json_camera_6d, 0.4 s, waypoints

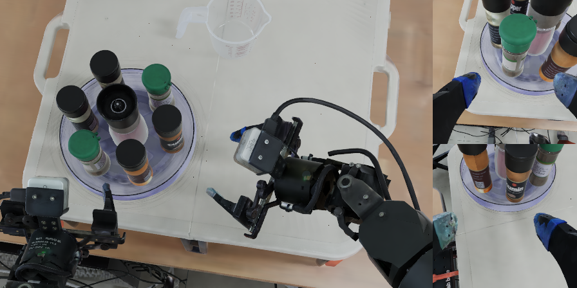R 9 27 816, -79 -17 58, 39 -87 28, 75. L -189 56 816, 9 -65 75, 99 10 -3, 75. Camera 911, 0 -30 -96
{"right": {"position": [0.009, 0.027, 0.816], "rotation": [-0.462, -0.454, -0.761, 0.394, -0.875, 0.283], "gripper": 0.075}, "left": {"position": [-0.189, 0.056, 0.816], "rotation": [0.051, -0.753, -0.656, 0.995, 0.096, -0.033], "gripper": 0.075}}

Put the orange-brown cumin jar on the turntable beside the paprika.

{"right": {"position": [0.019, 0.035, 0.807], "rotation": [-0.453, -0.459, -0.764, 0.402, -0.870, 0.284], "gripper": 0.075}, "left": {"position": [-0.188, 0.055, 0.817], "rotation": [0.054, -0.757, -0.652, 0.994, 0.103, -0.038], "gripper": 0.075}}
